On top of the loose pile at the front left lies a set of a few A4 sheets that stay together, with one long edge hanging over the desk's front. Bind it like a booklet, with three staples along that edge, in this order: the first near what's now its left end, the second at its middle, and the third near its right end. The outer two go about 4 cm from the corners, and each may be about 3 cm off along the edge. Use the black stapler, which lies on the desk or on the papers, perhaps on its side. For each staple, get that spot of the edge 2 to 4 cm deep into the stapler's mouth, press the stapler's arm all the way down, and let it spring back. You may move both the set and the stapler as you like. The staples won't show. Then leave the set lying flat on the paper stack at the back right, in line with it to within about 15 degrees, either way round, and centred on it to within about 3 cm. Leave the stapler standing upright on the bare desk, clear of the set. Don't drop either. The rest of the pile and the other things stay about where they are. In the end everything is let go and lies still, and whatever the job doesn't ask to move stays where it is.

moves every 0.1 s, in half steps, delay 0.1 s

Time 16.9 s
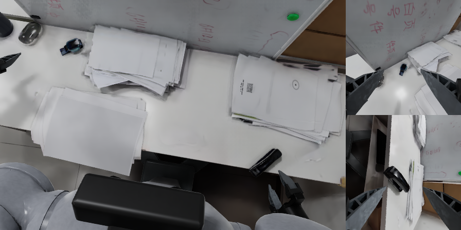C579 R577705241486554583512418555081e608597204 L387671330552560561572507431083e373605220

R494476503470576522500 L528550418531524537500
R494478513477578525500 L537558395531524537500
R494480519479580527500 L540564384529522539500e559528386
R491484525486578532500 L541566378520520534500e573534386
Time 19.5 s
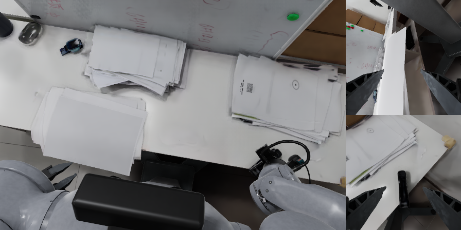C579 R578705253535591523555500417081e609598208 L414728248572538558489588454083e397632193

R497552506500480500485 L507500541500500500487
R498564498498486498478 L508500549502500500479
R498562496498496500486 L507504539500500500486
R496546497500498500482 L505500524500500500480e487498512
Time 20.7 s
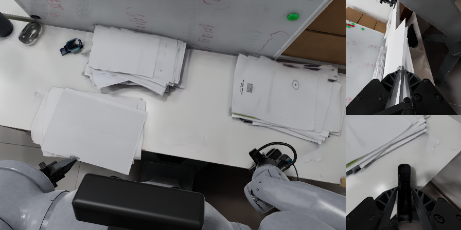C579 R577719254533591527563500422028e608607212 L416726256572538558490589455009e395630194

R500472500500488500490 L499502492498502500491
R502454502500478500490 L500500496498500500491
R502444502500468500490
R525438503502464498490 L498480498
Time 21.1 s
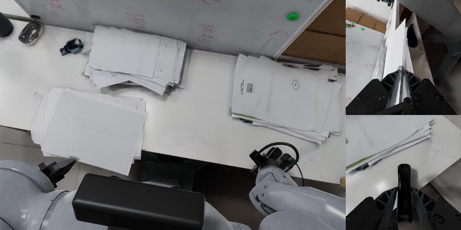C579 R576713254529591530573500431028e608600209 L416726255572538558490588454009e393628195

R541438509502462498490 L498462496
R583458518501460496490 L497452494
R613476531501460496490 L499452492e476446489
R630492528501464494490 L499470494e478462499
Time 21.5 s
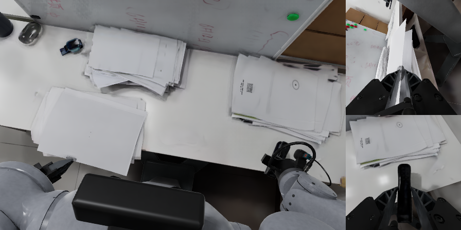C579 R584705257516591538590502457028e607585199 L415719255572538558490588454009e392623192

R622500529501464496490 L503492492
R602508524501470496490 L501500496
R583510522501478496490
R542506515500488498490
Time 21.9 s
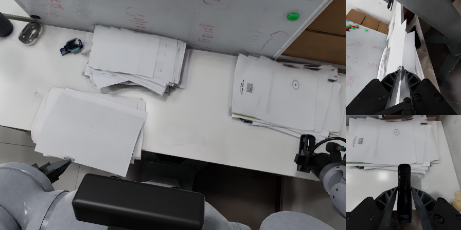C579 R605706261508591541598501480028e606580196 L415716254572538558490588454009e390619192

R515500510
R499498506
R499498504
hold
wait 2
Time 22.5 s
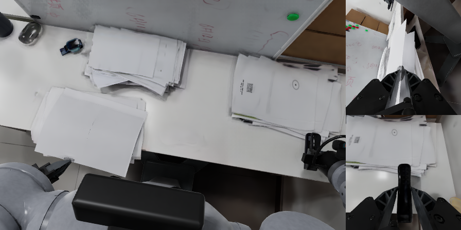C579 R609706263507591541599500483028e606580196 L415716254572539558490588454009e389619192

hold
hold
L504482514
L509462525
L513438539498500500491
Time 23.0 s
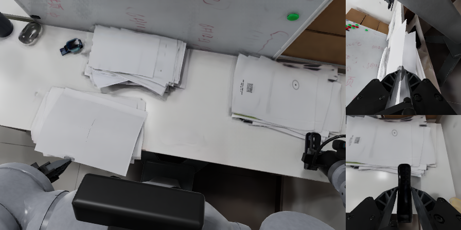C579 R609706263507591541599500483028e606580196 L416714255572539558490588454009e389617191

L515426542494498501491
L516412550e486430488
L519408554496500500491e491434489
L529412555494500503491
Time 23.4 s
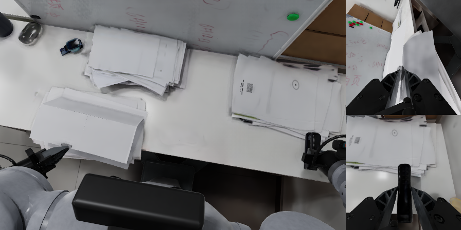C579 R609706263507591541599500483028e606580196 L419700265571541557490586450009e387606188

L535412558496498502491
L554420560496498500491
L569426566496500500491e512494484
L591438569496500500491e509518493
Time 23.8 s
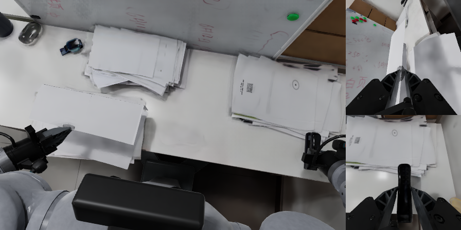C579 R609706263507591541599500483028e606580196 L427684277569546556490583445009e387598187

L608446577498496500491
L624460573496498500491
L633470566496502499491e484578546
L636474560496502499491e486596564
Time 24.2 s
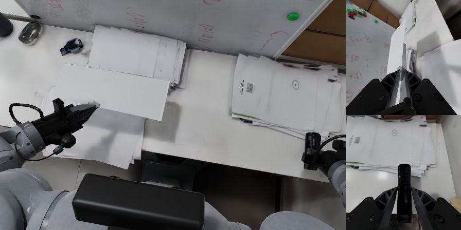C579 R609706263507591541599500483028e606580196 L448677291566550556490580440009e385604191

L637472564498498498491
L644478553498500498491
L647480546498502498491
L648484538
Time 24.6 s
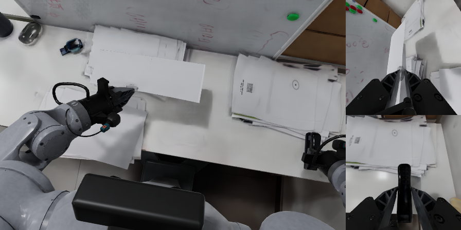C579 R609706263507591541599500483028e606580196 L474675302564554555491576435009e384624209

L649486534503504496491
L650494526503502496491
L652496520
L652502510
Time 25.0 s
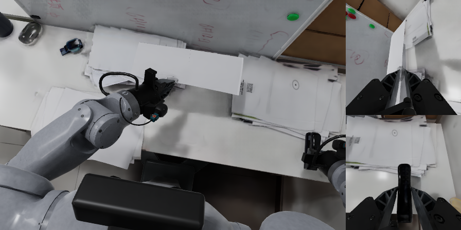C579 R609706263507591541599500483028e606580196 L502675307564554555490576436009e399647227

L652506504
L651510498
L651510498
L649514498e622520541
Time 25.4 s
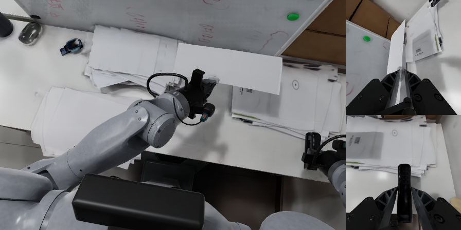C579 R609706263507591541599500483028e606580196 L531678308564553555491577436009e423660236

L647514498e621508537
L647512498
Re500500500 L591504499e574494525
Re500500500 L532496500e517494526
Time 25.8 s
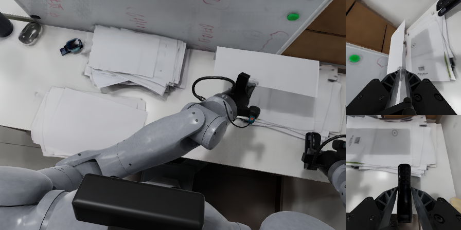C579 R609706263507591541599500483028e606580196 L558682307565553554491576436009e446662242

Re500500500 L501496508e491496527
L557506505
Re500500500 L557506503e545490521
Re500500500 L532496498e519492524
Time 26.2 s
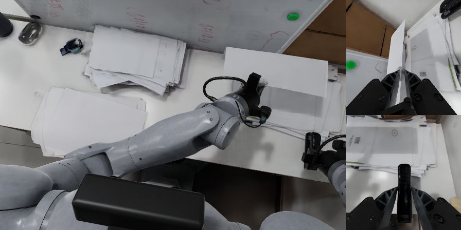C579 R609706263507591541599500483028e606580196 L565683307565553554491576436009e450660247

Re500500500 L501496506e493494527
Re500500500 L499498506e491494525
L557508505
Re500500500 L557506505e550486512
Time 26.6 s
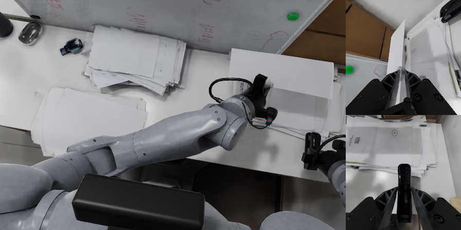C579 R609706263507591541599500483028e606580196 L569683307565553555491576436009e453659251

Re500500500 L532498496e521490520
Re500500500 L500498504e495492527
Re500500500 L499500504e491492527
L555508503
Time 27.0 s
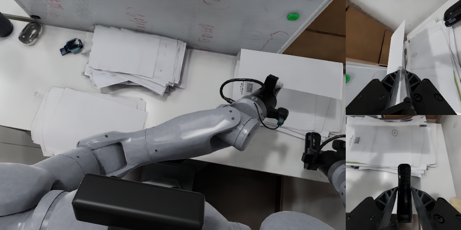C579 R609706263507591541599500483028e606580196 L575684307565553554491576436009e459657254

Re500500500 L557508503e552482510
Re500500500 L530500496e522486517
L517518504
Re500500500 L513520504e511492511
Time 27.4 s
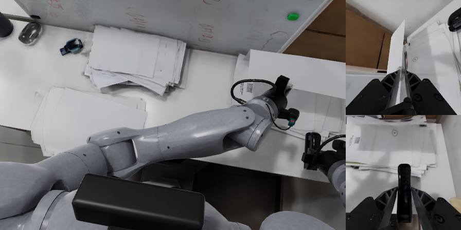C579 R609706263507591541599500483028e606580196 L582685307565553554491577437009e464654256

Re500500500 L506510499e502492516
L515518504
Re500500500 L513518506e513490510
Re500500500 L506510501e504492518
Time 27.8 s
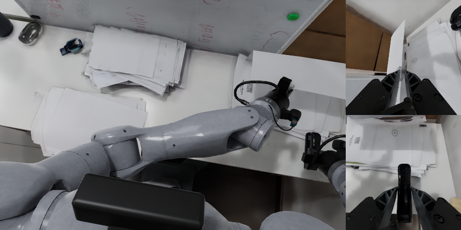C579 R609706263507591541599500483028e606580196 L585689307565553554491577437009e467653257

L498520496
Re500500500 L496522499e495500507
L493542489
Re500500500 L496524497e497500504
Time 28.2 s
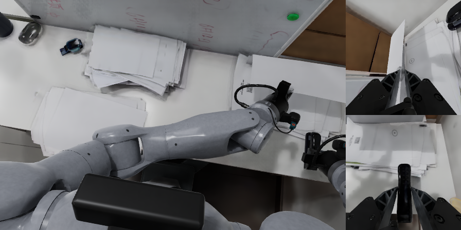C579 R609706263507591541599500483028e606580196 L586692306566552554491577437009e467653257

L491530477496500500491
Re500500500 L490518485e492502503
Re500500500 L491516491e494498513
L490520483
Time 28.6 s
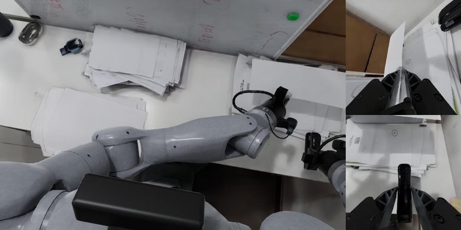C579 R609706263507591541599500483028e606580196 L586696302566553553491576436009e466653256

Re500500500 L490518487e495500505
R494508503 L487534475495498505491
R494508503e502506504 L489526489497498504491e497500504
R498506498e500504502 L489520495e496496513
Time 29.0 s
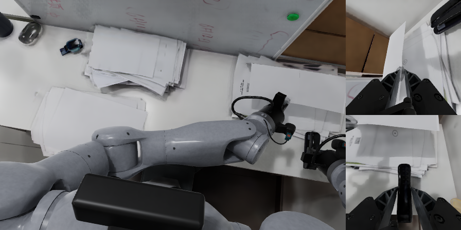C579 R608707264507591542599500484028e606581197 L585699298566553553491575435009e466654256

R498510498 L491524491496498502491
R498508500e502506504 L491520493e497500504
R490512501 L490536483496498502491
R496510499e503506506 L491524491e498500502
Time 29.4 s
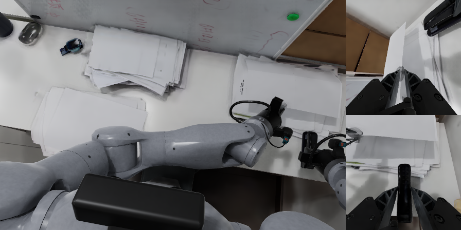C579 R607708264507591542599500484028e607582197 L584702296566555552491574433009e466654256

R496508497e500504504 L491518495e497496512
R496510499500502500490 L493524493496500502491
R498508500e502508504 L492522497e499498506
R492514499 L491530491492498503491
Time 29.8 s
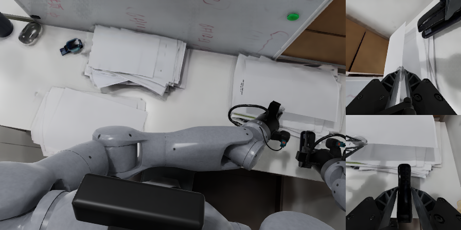C579 R606709264507590542599500483028e607583198 L584706293565557550490572431009e466654256

R496510500e503508506 L493518495e499496508
R490512501 L491526491492498503491
R490516501 L491526491492500503491
R492514501e503512508 L492520497494498503491e499498506
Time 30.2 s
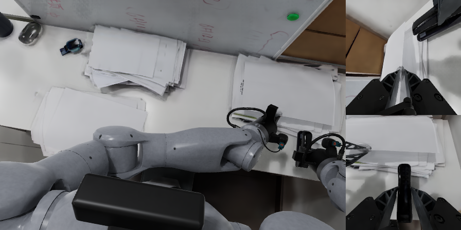C579 R604711265507590542599500483028e607585199 L584710290565559547490568428009e466654256

R492514499498502500490 L491520495494498503491
R498510498 L492514501
R498506498 L494508503
R501504496 L495506505
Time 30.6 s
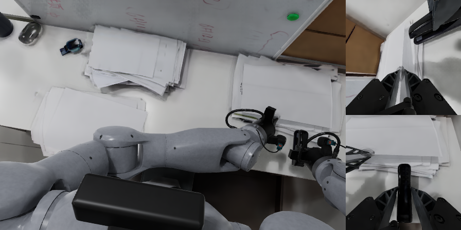C579 R603713266507590542598501483028e608587201 L583713289565561545490566426009e466654256

R501502496 L495506505
R501502496 L495504505
R501502496 L495504505
R501502496 L495502507
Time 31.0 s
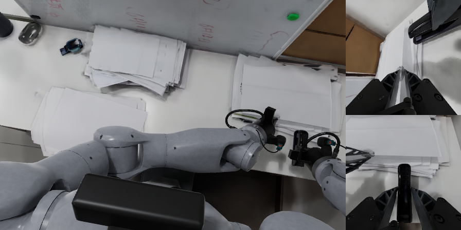C579 R603713265507591542598500482028e608587201 L583713289565562545489566425009e466654256

L497502504
L496502502
hold
hold
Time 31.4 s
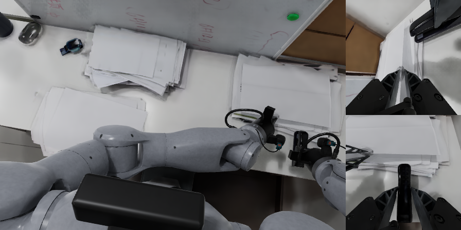C579 R603714265507591542598500482028e608587201 L582714289564562545489566425009e466654257

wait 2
R510500517500496500490 L500502500
R522502532500490500490 L500506500
R518498544502492500490 L500506500
R509498543 L502504498
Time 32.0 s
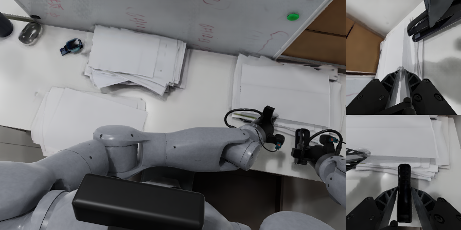C579 R605714268506591541599500486028e608588202 L582714290564562546490566426009e466654257

R501498538 L501500496
R502498532 L501500496
R498498520e501506506 Le500498504
R497498512 L500506496
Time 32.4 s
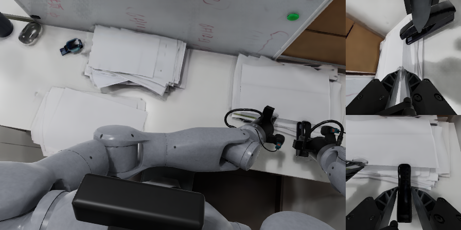C579 R607714274506591541599500486028e609591203 L582714289564562546490566425009e466653257

R499500506 L500510500
R500500504e500502500 L500508500e502498504
R499498510 L501510496
R500498514 L502510498
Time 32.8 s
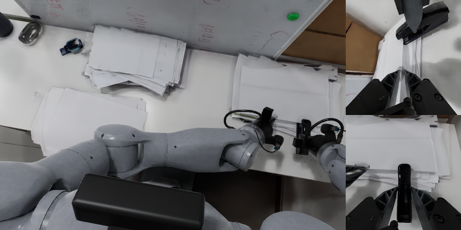C579 R607714275506591542599500486028e609591204 L582716289564562546490566425009e466653257

R499498512 L500504504500500500514
R501498508 L501498508498500500513
R500498504 L500494502498500500516
R499498504 L502492498500500500507
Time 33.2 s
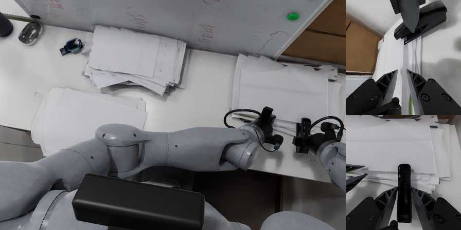C579 R607714276506591541599500486028e609592204 L582717290564562545489566425022e467653257

R499498504 L498494480500500500508
R499498504e500500500 L498496482500500500505e496502500
R499498504 L499496472
L490482487
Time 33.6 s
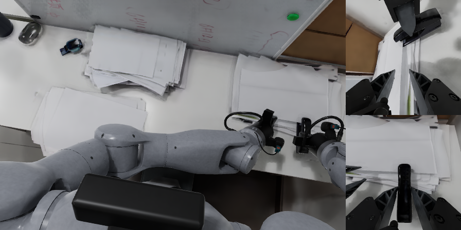C579 R607714276506591542599500486028e609592204 L582715287564562546490566425031e466653257

L485468496
L476456515
L471448528500502500500
L468464566501514506500
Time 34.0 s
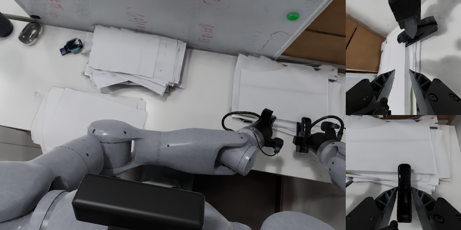C579 R607714276506591542599500486028e609592204 L578709287564562545489566425031e461653262

L468482601503524512500
L463490627508524513500
L465496625506524513500
L465506625506526515500
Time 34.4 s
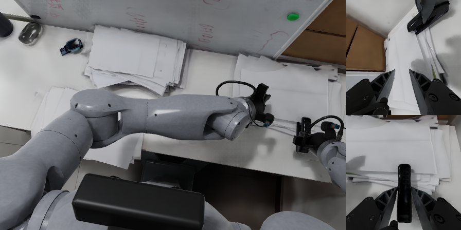C579 R607714276506591542599500486028e609592204 L573705305566566534472565429031e455645277

L465508627508526515500
L474524604505514509500
L486540580502504504500
L499548544
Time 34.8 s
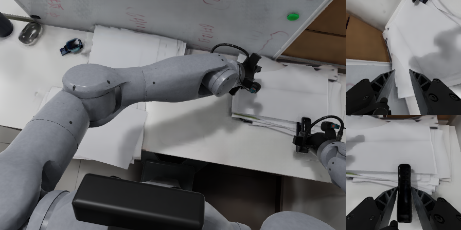C579 R607714276506591542599500486028e609592204 L568709326566570527457564437031e456636285

L502546534
L504532514
L500520502
L502512498
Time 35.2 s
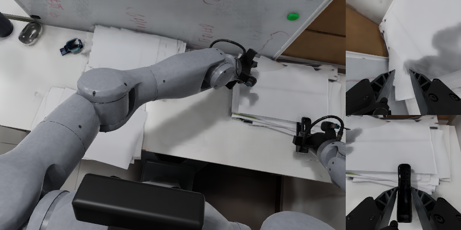C579 R607714276506591542599500486028e609592204 L568716332566571527457564437031e463636283

L500512498
L502508498
L502504498
hold
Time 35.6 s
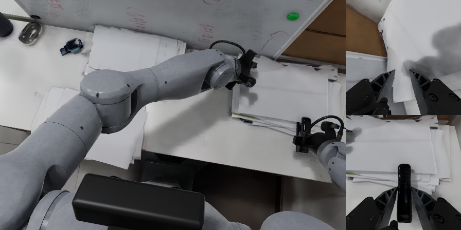C579 R607714276506591542599500486028e609592204 L568718332566571527457564437031e464636282

hold
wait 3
R482500504 L500504498
R467500508 L500506498
R447502515 L500506498
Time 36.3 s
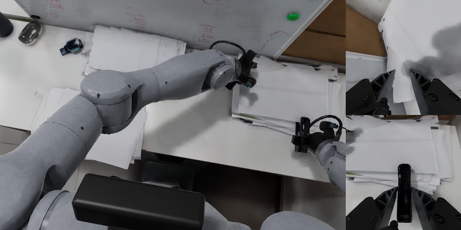C579 R605714277506591542599500486028e609592205 L568718332566570527457564437031e464636282

R438502518 L498504498
R422500520 L498504498
R416500520 L498504498
R410500521 L498504498
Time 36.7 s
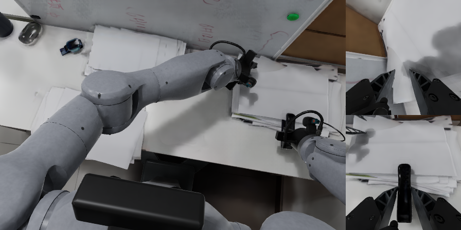C579 R592714280506591541599500486028e609596207 L568718332566570527457565437031e464636282

R408502521 L498504498
R408500521 L498504498
R408500519 L498504498
R419500516
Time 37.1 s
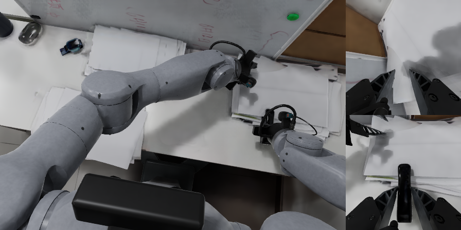C579 R575714284506591541599499486028e609602213 L568718332566570527457565437031e464636282

R431500514
R463500509
R484500504
hold
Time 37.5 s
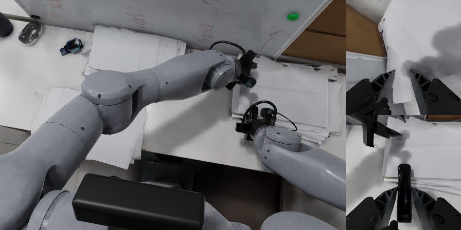C579 R564714286505591542599501487028e608608217 L568718332566570527457565437031e464636282

hold
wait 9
R500504502496502500490 L498504498
R501508506492504501490 L498506498
R499512508490502501490 L498506498
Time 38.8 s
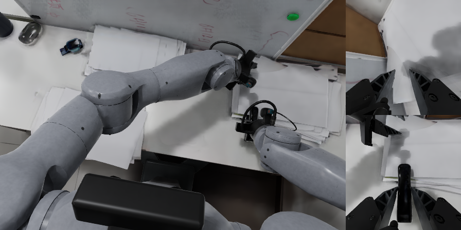C579 R565715286506592540599500485028e607608218 L568718332566570527457565437031e464636282

R501516506488500501490 L498506498
R500512504492500501490 L498506498
R501506506 L498506498
R500506504 L496506499
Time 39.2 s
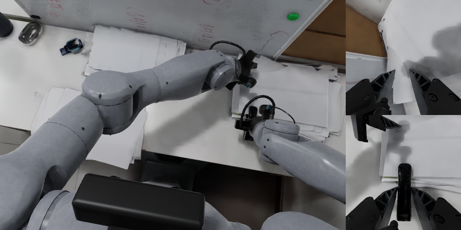C579 R564717286505594534599500485028e607610220 L568718332566570527457565437031e465636282

R502506504 L496506499
R502506504 L496506499
R502504504 L496506499
R502504504 L496506499
R502504504 L496506499
R502504504 L496506499
R502504504 L496506499
R502504504 L496506499
R502504504 L496506499
R502502504 L496506499
R502502504 L496506499
R502504504 L496506499
R502504504 L496506499
R502502504 L496506499
R506490501 L496506499
R510476499 L496506499
R542480495 L496506499
